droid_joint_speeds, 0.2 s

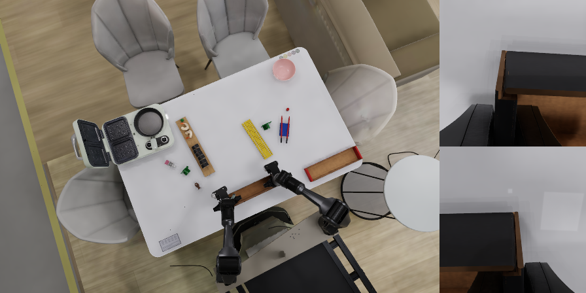R joints 27 106 -72 -2 58 29, 311 -132 38, 0 1 -100, 0 -100 -1, 8. L joints -25 107 -68 -3 54 -24, 308 148 40, 0 -1 -100, 0 -100 1, 8. Camera 401 135 1497, 13 -5 -99, -42 -91 -1

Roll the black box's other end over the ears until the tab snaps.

[0.00, -0.11, 0.18, 0.02, -0.07, 0.04, 1.00, -0.05, -0.04, 0.05, -0.03, 0.00, 0.00, 1.00]
